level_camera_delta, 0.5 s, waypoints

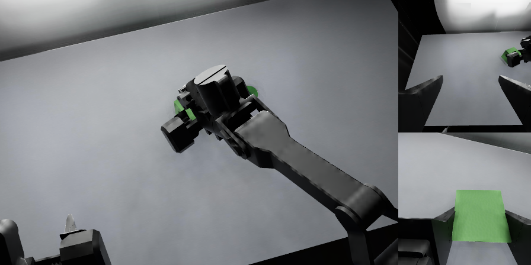R -14 686 334, -44 71 55, 79 0 62, 49. L -206 463 53, -18 66 73, 97 1 23, 86. Camera 744, 0 93 37, 100 0 0

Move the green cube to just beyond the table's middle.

R501517499500501500458
